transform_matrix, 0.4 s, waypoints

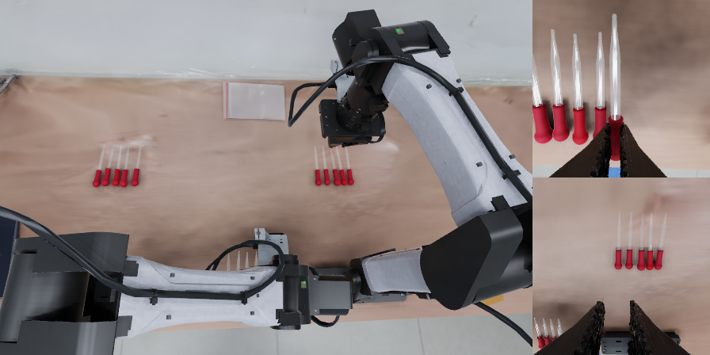R 255 -163 163, -1 0 -100, 1 -100 0, 22. L 4 -30 38, 8 2 -100, -1 -100 -2, 9. Camera -5 29 717, 32 -9 -94, -4 -100 9
right matrix: 1.000 0.009 -0.010 0.255 0.009 -1.000 0.002 -0.163 -0.010 -0.003 -1.000 0.163; gripper: 0.022
left matrix: 0.997 -0.012 0.080 0.004 -0.014 -1.000 0.020 -0.030 0.079 -0.021 -0.997 0.038; gripper: 0.009

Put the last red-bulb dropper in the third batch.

right gripper: 0.023
left matrix: 1.000 -0.024 0.019 -0.002 -0.024 -1.000 -0.006 -0.034 0.019 0.006 -1.000 0.027; gripper: 0.003
